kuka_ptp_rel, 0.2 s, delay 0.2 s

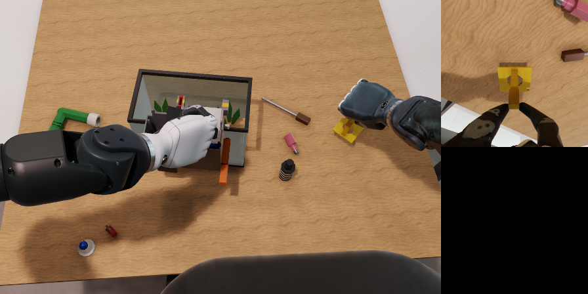R joints -95 -51 129 12 1 4 -7, 553 -276 117, 25 -24 -94, 70 71 1, 10, tips 11 99 172, 12 132 180, -3 97 122, -22 100 124, -41 101 123. L joints -103 52 -94 -23 55 -16 -22, 467 78 267, 81 10 -57, -13 -93 -34, 12, tips -10 101 173, -10 135 185, 4 98 123, 23 100 124, 41 103 123. Camera 109 34 886, 45 -2 -89, -5 -100 0

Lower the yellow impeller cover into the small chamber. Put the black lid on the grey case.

R: GRIP(0.0)
L: PTP_REL {A1 -1.71, A2 -0.22, A3 -2.34, A4 -0.08, A5 -0.37, A6 1.36, A7 0.91}
L: GRIP(0.0)
